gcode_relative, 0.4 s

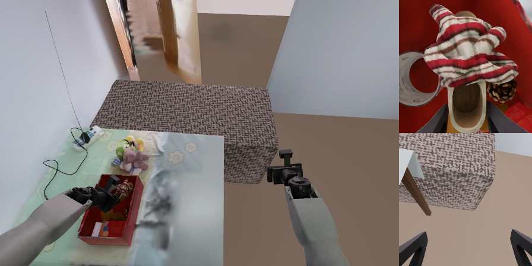R 584 -286 234, 76 -7 -65, 2 -99 14, 89. L 485 447 110, 33 -22 -92, -54 -84 1, 40. Base. Camera 159 62 995, 63 0 -78, 1 -100 0

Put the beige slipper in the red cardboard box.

T2 G91 G1 X-3.5 Y0.3 Z-35.3 A0.7 B-0.4 C1.7 S36.8
